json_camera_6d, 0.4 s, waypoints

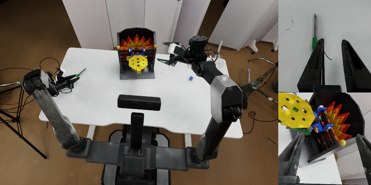R 116 -201 784, -80 -32 50, 33 -94 -8, 75. L -413 -100 1042, 55 -46 70, 81 52 -28, 26. Camera 902, 1 -50 -87
{"right": {"position": [0.116, -0.201, 0.784], "rotation": [-0.495, -0.101, -0.863, 0.330, -0.941, -0.080], "gripper": 0.075}, "left": {"position": [-0.413, -0.100, 1.042], "rotation": [0.230, -0.717, -0.658, 0.806, 0.519, -0.284], "gripper": 0.026}}

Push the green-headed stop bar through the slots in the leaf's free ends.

{"right": {"position": [0.116, -0.201, 0.784], "rotation": [-0.495, -0.100, -0.863, 0.330, -0.941, -0.080], "gripper": 0.076}, "left": {"position": [-0.445, -0.097, 1.066], "rotation": [0.203, -0.739, -0.643, 0.851, 0.458, -0.258], "gripper": 0.025}}
